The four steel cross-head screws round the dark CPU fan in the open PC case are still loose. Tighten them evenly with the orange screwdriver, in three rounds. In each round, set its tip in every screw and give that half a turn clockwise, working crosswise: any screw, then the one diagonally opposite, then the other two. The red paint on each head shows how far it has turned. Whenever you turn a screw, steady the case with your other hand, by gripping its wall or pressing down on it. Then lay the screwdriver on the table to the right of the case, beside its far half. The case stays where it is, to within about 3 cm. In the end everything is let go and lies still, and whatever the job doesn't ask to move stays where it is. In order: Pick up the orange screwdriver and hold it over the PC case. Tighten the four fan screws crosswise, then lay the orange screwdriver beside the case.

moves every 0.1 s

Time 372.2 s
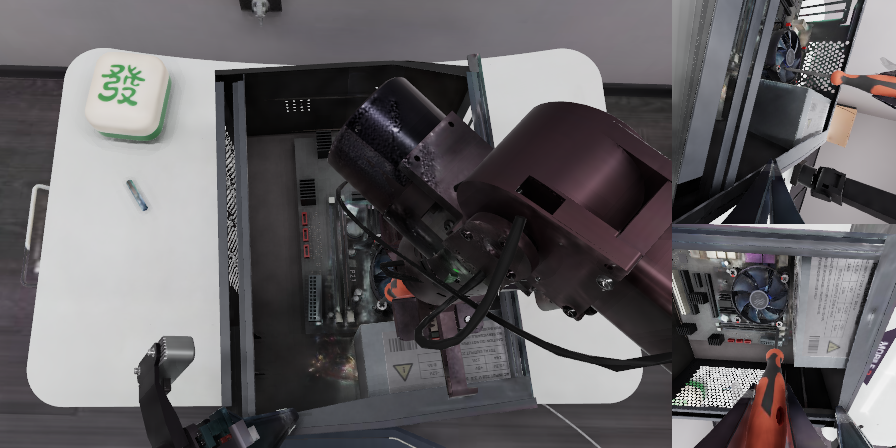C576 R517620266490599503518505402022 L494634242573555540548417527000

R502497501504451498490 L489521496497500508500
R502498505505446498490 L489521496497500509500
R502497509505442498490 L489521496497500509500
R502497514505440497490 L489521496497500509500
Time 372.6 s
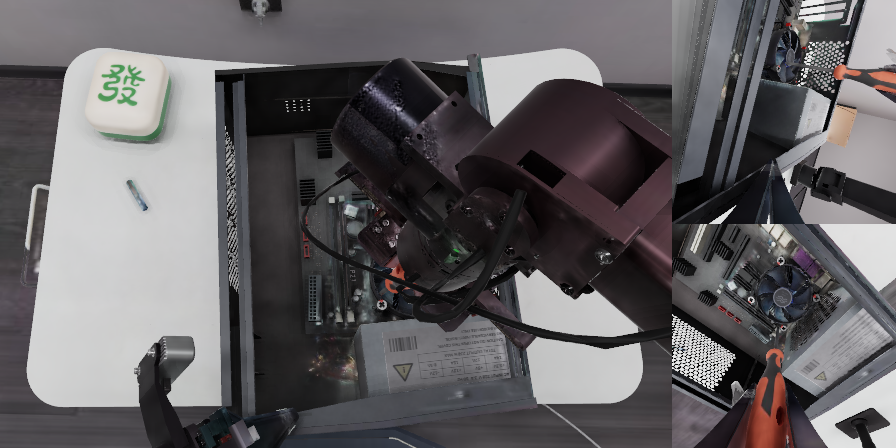C576 R517620269490599502574509434022 L494634242573555540548417527000

R502497516506439497490 L489521496497500508500
R503498517506438497490 L489521495497500508500
R503497518506438497490 L489521496497500508500
R503497518505438497490 L489521496497500509500
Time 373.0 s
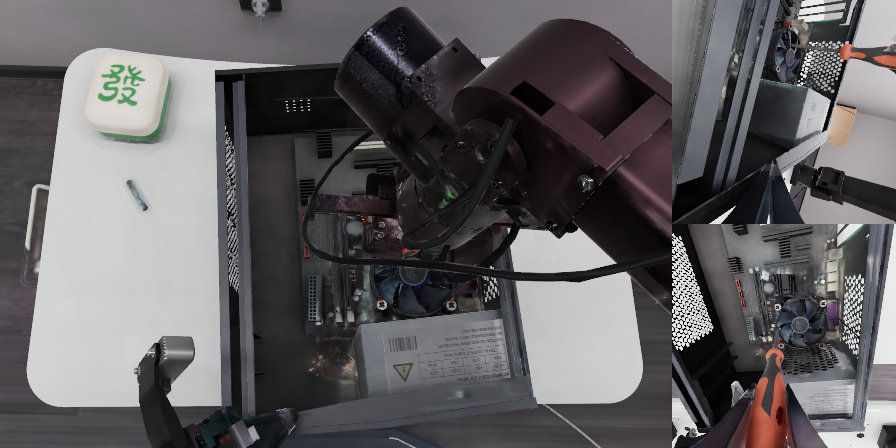C576 R518620276491600502600509503022 L494634242573555541548416527000

R503497517505438497490 L489521496497500509500
R503497514505438497490 L489521495497500509500
R502497513506438497490 L489521496497500509500
R502498509506438497490 L489521496497500509500
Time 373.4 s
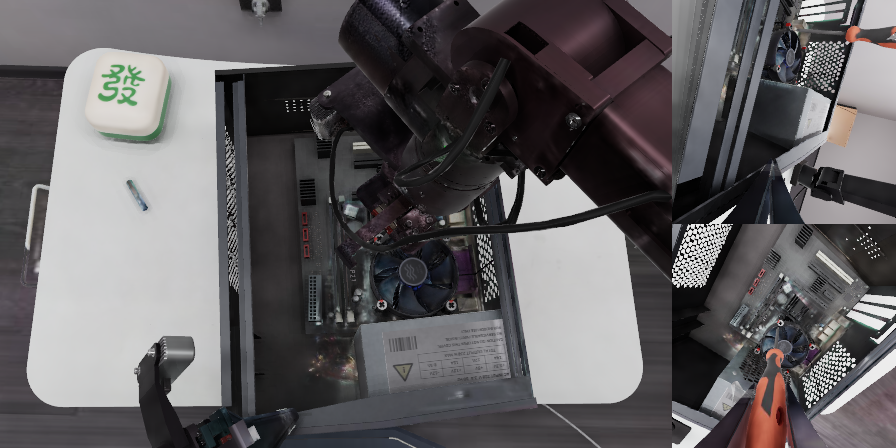C576 R519620282492600502571504570022 L494634242573555540548417527000

R502500507505439497490 L489521496497500508500
R501500504505443497490 L489521496497500508500
R500501501504447497490 L489521495497500508500
R500500500503467499490 L489521496497500509500
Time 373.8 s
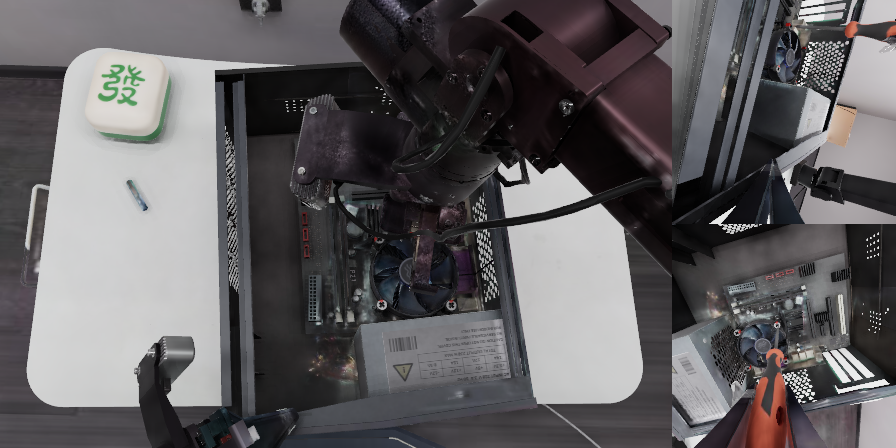C576 R519621284494600503513498599022 L494634242573555541548417527000

R500500499501484499490 L489521496497500509500
R499499500501495500490 L489521496497500509500
R499498500 L489521496497500508500
R499498499 L489521496497500508500
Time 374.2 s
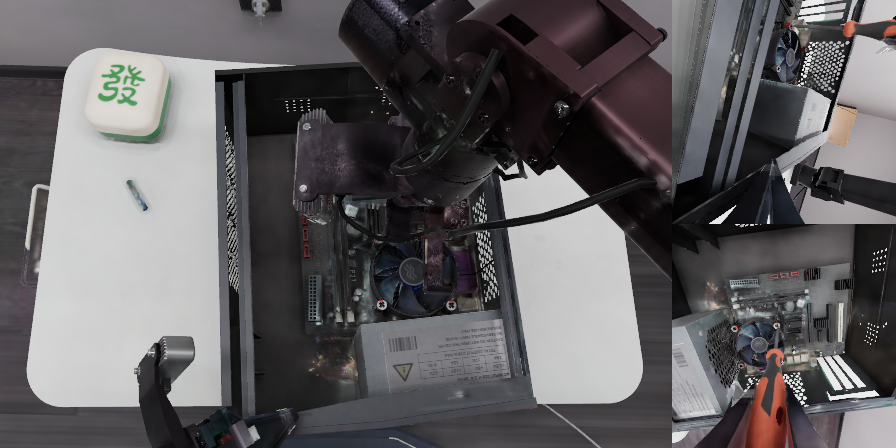C576 R519621285494600503505497600022 L494634242573555540548417527000

R500498498 L489521496497500508500
R500498499 L489521495497500509500
R501497499 L489521496497500509500
R501497499 L489521496497500509500
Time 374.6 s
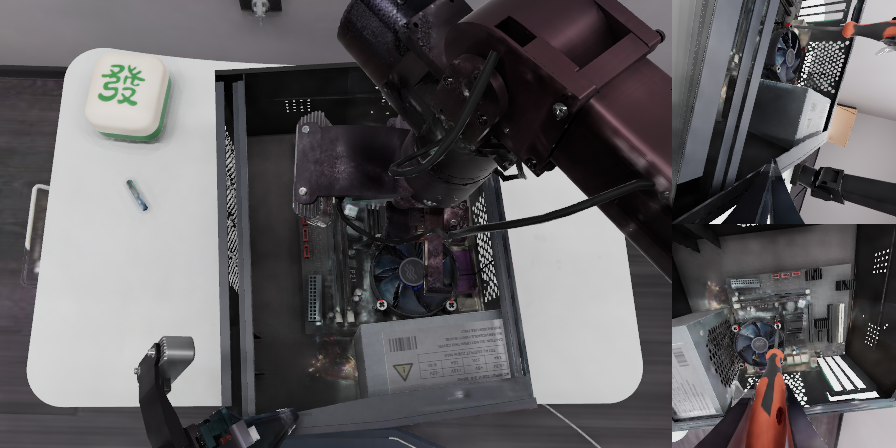C576 R519621284494600503505497600022 L494634242573555541548417527000

R500498500 L489521496497500508500
L489521496497500508500
L489521495497500508500
L489521495497500508500
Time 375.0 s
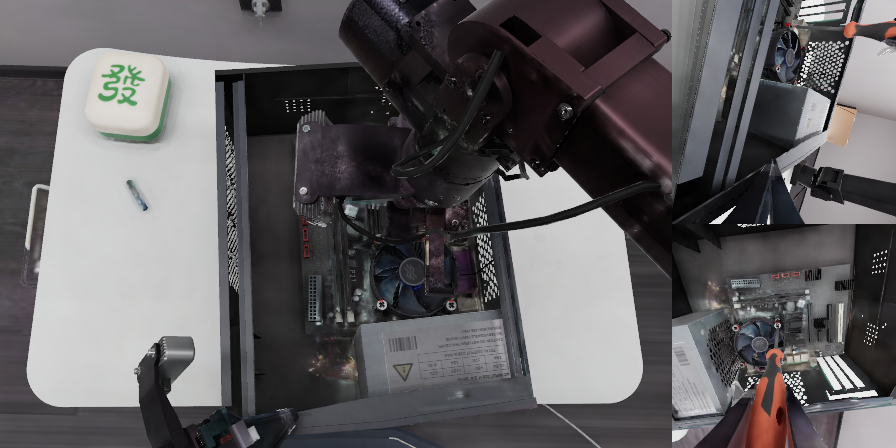C576 R519621284494600503505497600022 L494634242573555541548416527000

L489521496497500509500
R499501500 L489521496497500509500
R498502499 L489521496497500509500
R498502500 L489521496497500508500
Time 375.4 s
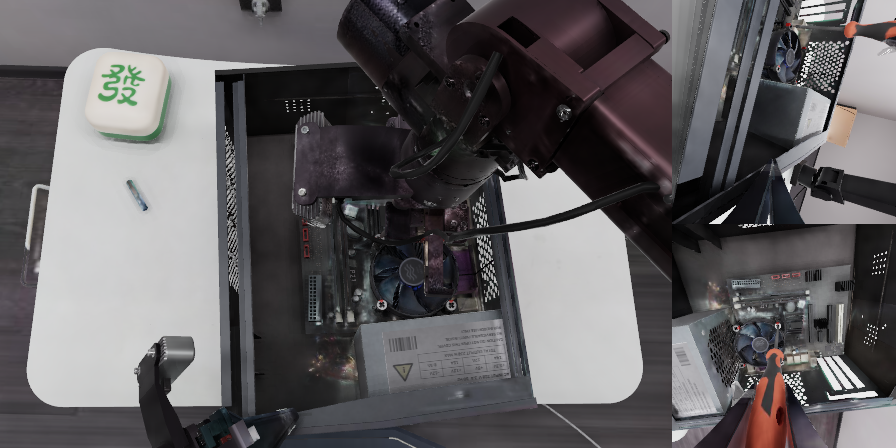C576 R518621284494600503504497600022 L494634242573555541548417527000

R499503500 L489521496497500508500
R500503501 L489521495497500509500
R500503500 L489521495497500509500
R500502501 L489521496497500509500
